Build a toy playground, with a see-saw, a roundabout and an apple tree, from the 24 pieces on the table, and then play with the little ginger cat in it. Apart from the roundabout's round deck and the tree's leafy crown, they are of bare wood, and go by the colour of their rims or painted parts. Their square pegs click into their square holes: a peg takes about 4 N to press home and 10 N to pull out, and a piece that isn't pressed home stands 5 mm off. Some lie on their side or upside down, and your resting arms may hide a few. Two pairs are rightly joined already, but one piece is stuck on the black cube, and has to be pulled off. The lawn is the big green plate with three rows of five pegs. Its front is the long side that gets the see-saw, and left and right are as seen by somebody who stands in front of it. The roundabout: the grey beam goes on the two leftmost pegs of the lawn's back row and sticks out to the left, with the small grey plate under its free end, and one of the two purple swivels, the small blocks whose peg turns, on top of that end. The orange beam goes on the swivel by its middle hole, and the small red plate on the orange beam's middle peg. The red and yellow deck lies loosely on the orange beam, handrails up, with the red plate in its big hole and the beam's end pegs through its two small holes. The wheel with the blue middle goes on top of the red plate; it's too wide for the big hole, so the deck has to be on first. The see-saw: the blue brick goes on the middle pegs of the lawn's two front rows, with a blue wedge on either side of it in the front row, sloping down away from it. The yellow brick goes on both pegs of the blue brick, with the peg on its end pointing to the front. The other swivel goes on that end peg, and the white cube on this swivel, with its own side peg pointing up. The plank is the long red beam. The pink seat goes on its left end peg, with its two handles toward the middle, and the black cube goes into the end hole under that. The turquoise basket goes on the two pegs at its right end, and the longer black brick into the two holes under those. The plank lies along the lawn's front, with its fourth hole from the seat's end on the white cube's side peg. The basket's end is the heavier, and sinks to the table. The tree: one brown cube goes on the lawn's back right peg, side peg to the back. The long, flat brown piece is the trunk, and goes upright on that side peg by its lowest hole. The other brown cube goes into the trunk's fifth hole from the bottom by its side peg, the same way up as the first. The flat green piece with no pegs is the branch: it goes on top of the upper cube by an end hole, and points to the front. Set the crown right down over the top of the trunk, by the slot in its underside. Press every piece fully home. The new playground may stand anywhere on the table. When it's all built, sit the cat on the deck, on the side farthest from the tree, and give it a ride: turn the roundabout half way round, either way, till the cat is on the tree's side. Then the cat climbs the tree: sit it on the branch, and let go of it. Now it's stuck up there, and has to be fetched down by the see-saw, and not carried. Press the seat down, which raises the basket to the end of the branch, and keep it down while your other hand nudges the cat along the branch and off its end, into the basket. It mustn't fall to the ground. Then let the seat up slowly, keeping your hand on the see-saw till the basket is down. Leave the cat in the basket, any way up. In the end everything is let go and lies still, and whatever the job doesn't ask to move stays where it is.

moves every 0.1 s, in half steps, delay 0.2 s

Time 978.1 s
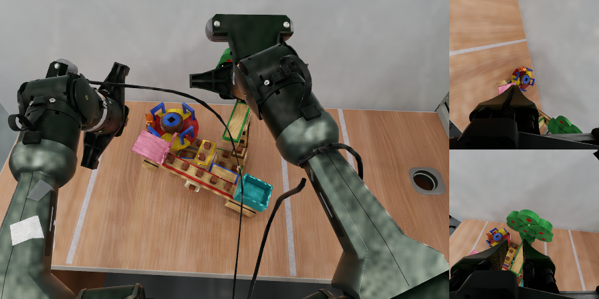C555 R512605362486569571599508511025 L459619356503582558536445576000

R545524472506498496500 L520504547491530511500
R543534472502498496500 L521510551491532511500
R540544470500498494500 L523516557491536511500
R533540476 L522516547490532509500
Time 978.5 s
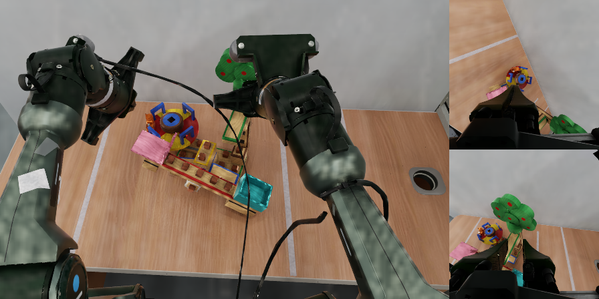C555 R521609357489569572599504512025 L461619364507584554550450571000

R527550477494500496500 L525522549490532509500
R523558477490500497500 L527526553491534511500
R517554481492500496500 L524524547492532508500
R511554483490500497500 L527534551490536509500
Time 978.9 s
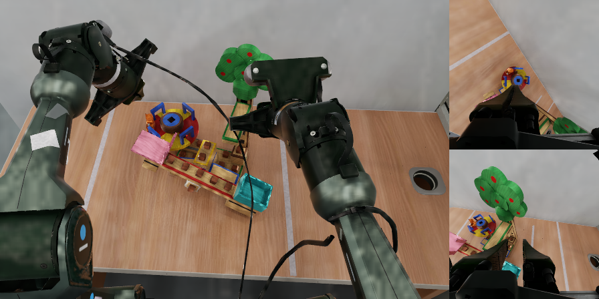C555 R526618352491572569599501511025 L464621373512586549564456563000

R507550488490500499500 L531542556488538509500
R506536494492500500500 L526534543490530507500
R502520498 L528542543490532507500
R498508502 L528548545490536507500
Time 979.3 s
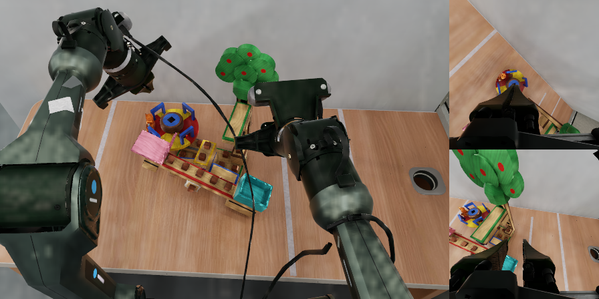C555 R528626349493577564599499511025 L467627382516589543576462552000

R498504504 L526544539492532504500
R498504504 L526548533490530505500
R498504504 L525544527490526503500
R496504502 L525542525492524502500
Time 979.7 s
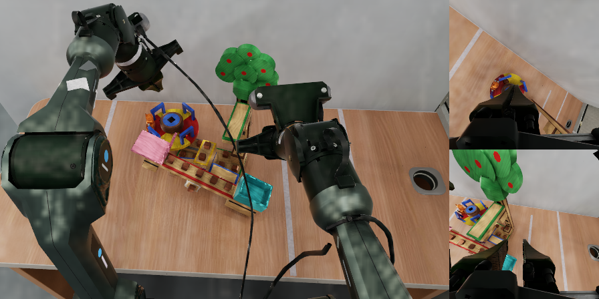C555 R529626349493577563599499511025 L469634388519591536584466541000

R498504502 L523538519492520502500
L517526511494516500500
L514522507494512500500
L514520505494510500500
